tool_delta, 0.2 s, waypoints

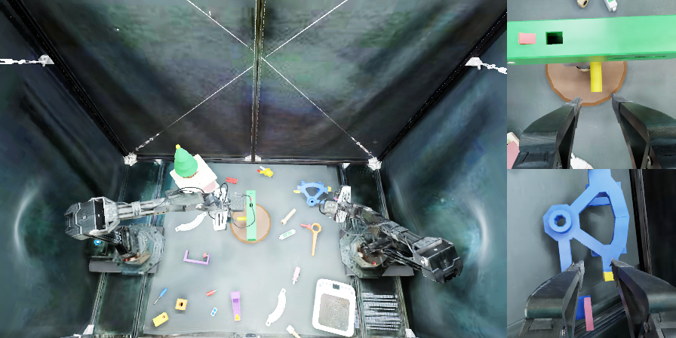R 344 1173 438, -46 67 58, 12 -60 79, 26. L -53 1078 322, 52 86 3, 3 1 -100, 29. Camera 1256, 2 90 44, 100 -2 0

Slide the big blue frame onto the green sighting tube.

R496481500503500500499 L500501500500500499501
